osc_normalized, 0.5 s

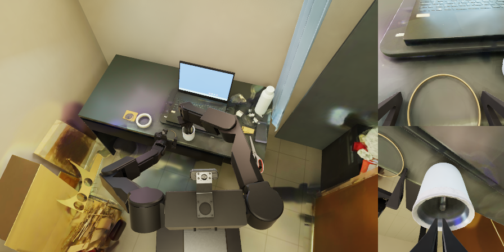R 508 52 118, -26 -5 -96, 25 -97 -2, 6. L 520 175 12, 82 -32 -47, -37 -93 -1, 98. Camera -118 44 1298, 48 0 -88, -2 -100 -1

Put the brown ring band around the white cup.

[-0.294, -0.378, 0.208, 0.012, -0.253, -0.068, 0.09, -0.004, -0.013, 0.004, -0.013, -0.009, -0.010, -0.59]
